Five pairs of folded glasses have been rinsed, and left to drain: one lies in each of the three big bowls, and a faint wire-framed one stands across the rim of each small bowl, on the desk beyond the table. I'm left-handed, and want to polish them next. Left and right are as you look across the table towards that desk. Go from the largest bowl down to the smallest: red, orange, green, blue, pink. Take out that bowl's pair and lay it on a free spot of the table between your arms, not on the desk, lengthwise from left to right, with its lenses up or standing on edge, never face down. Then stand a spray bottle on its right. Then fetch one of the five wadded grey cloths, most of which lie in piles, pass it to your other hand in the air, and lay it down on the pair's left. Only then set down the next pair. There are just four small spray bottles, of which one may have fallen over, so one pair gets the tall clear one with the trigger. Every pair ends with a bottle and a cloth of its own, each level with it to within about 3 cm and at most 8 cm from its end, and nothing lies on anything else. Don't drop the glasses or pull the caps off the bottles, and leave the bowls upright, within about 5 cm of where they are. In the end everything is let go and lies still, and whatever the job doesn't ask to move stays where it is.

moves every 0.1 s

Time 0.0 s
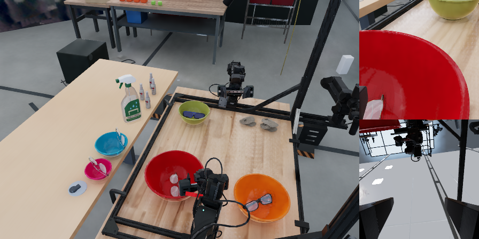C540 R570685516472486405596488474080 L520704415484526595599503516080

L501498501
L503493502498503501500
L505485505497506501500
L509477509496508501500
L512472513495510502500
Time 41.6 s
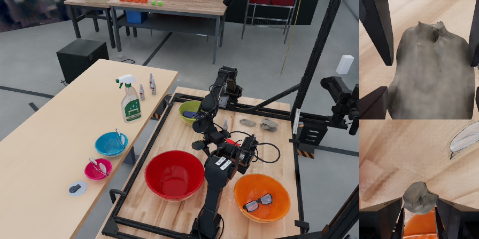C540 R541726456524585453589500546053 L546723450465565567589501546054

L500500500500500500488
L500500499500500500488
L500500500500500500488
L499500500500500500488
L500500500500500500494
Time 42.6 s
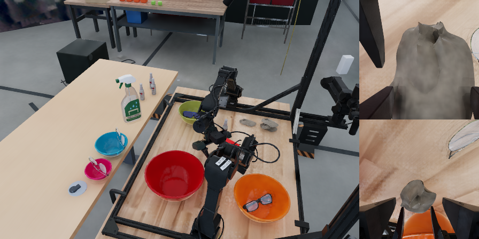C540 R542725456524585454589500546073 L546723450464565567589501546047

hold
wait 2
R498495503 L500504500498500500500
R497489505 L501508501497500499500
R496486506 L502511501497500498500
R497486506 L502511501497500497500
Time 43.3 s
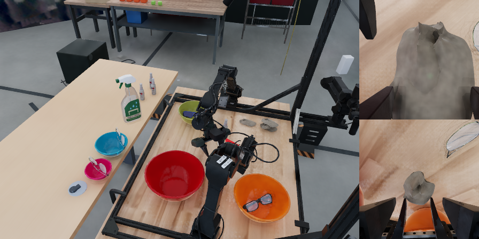C540 R541722458524585454589500546073 L546726450465568565589502546047

R497487506 L503511501496500498500
R496486506 L503511502496500498500
R497492504 L501507501
R498491503 L500508500498500498500
R498488503 L501510500497501498500
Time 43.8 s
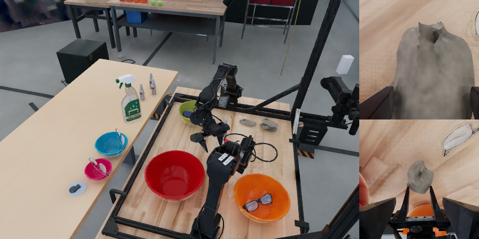C540 R539716460524585454589500546073 L546730450467572561589501546047

R499485503 L501512500496501498500
R498484503 L501511500496500498500
R498485503 L501511501496500498500
R498486503 L502511501496500498500
R499491502 L501507500
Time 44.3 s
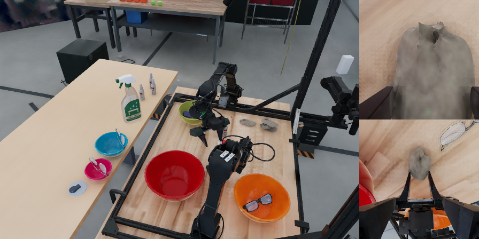C540 R539709462524585454589500546073 L547736450470577556589501546047

R499496501 L501506500
L501507500
L501507500
L500506500
L500503500500500500522
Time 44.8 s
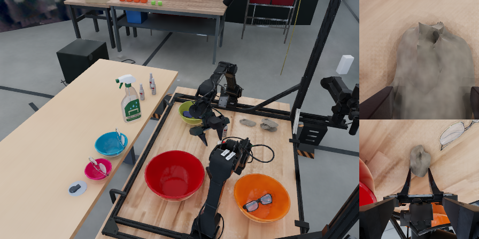C540 R538709462524585454589500546073 L547738450470577556589501546050

L500502500500500500522
L500501499500500500516
hold
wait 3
L501498499
L502495497
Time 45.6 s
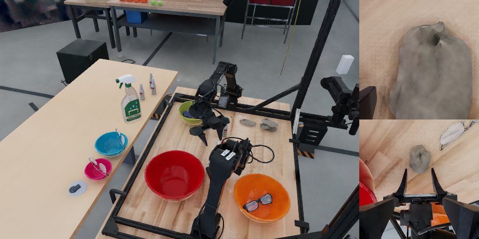C540 R538709462524585454589500546073 L547738450470577556589501546069

L502492497
L502492497
L501493498
L501494498
L501493499
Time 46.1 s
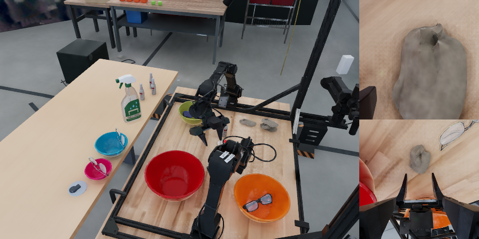C540 R538709462524585454589500546073 L547735449470577556589501546069

L501494499
L502495499
L501496499
L501496499
L501496499
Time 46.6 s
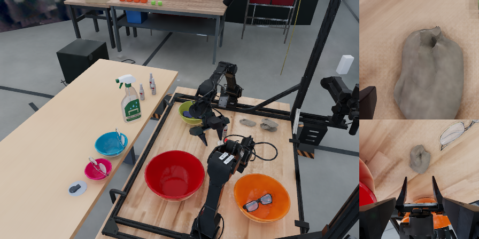C540 R538709462524585454589500546073 L548732448470577556589501546069

L501496499
L500495499
L501495499
L501496499
L501496499
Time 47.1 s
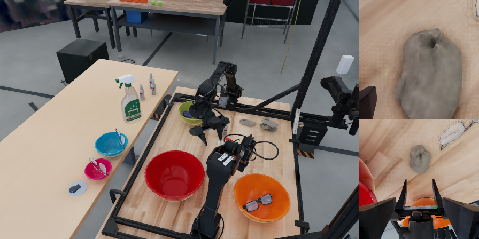C540 R538709462524585454589500546073 L548730448470577556589501546069

L501495499
L501496500
L501498500
hold
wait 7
R496501501500502500500
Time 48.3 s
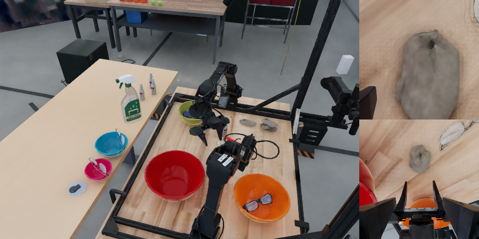C540 R538709462524585453589500546073 L548729447470577556589501546069

R484503505501507501500
R467504513502515502500
R450507523504524502500
R437508532504531502500
R427509543504537503500
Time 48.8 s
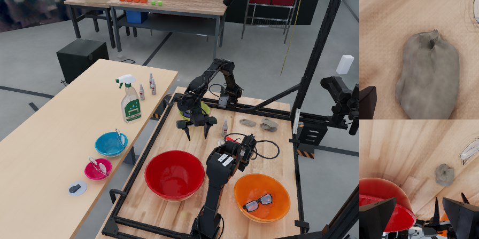C540 R517711473504588453599502511073 L548729447470577556589501546069

R421508554504542503500
R419508567503546503500
R420508580501550504500
R424507591500553505500
R432505601499555506500
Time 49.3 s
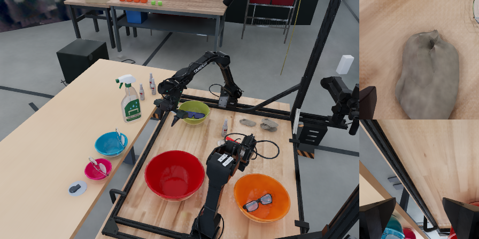C540 R480715510463588471574510434073 L548729448470577556589501546069

R443502608498555507500
R455501612497554508500
R468499612496552509500
R481498608495549510500
R492498601496546511500
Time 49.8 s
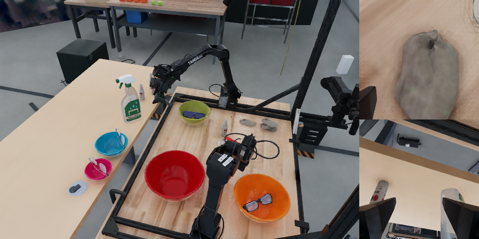C540 R463715563441579513492510401073 L548729448470577556589501546069

R500498590496541511500
R507497577497535510500
R510497562498528509500
R509497545499520507500
R506499526499512504500
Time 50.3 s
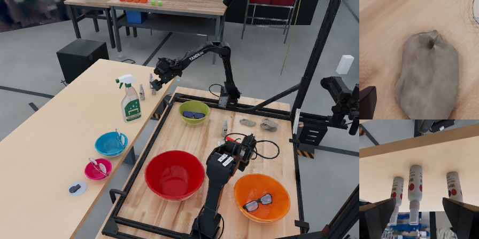C540 R466714594443571541444502417073 L548729448470577556589501546069

R503499510500505502500
hold
hold
hold
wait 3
L503496498498503500500
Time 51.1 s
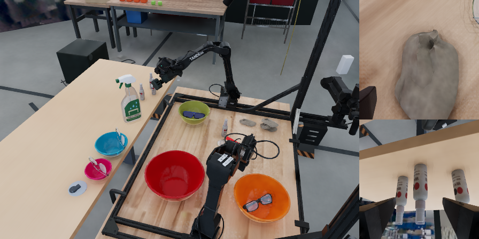C540 R467714596443570543442502419073 L548729447470577556589501546069

L513488493494511501500
L525477486490522503500
L534467477487530504500
L536460469486535505500
L532458462487537505500
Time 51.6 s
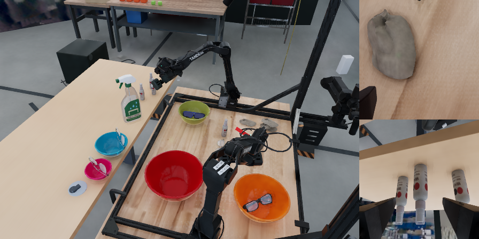C540 R467714596443570543442502419073 L562715437489587549599511502069

L526461461489534504500
L517468465491528503500
L509479477494518501500
L503491490498508500500
L501498498
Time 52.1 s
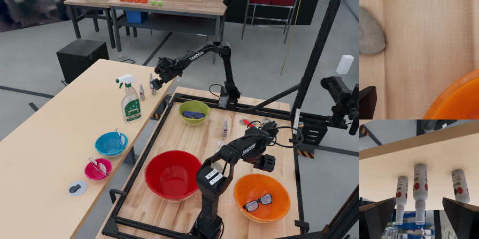C540 R467714596443570543442502419073 L569704425502592540594512467069

hold
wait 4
L502503497499503501500
L508511487496511501500
L516521475494523502500
L521529464492532502500
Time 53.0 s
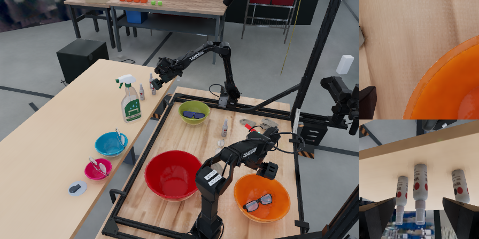C540 R467714596443570543442502419073 L573709418508594534585511448069

L521531458491537501500
L518531454491538500500
L514528456493535499500
L510522464495529499500
L506513477497518499500
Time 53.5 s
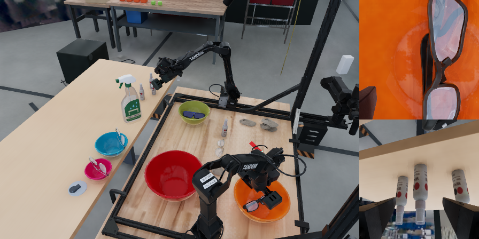C540 R467714596443570543442502419073 L579722397522597512543501410069

L502505490499508500500
L500501498
hold
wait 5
L501506501501500497500
L502512501502500495500
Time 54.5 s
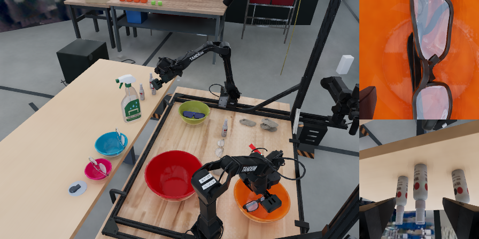C540 R467714596443570543442502419073 L579724396525596512540501408069

L503515502502499495500
L502510501501499496500
L503510502502500496500
L503513502502500495500
L504514502503500494500
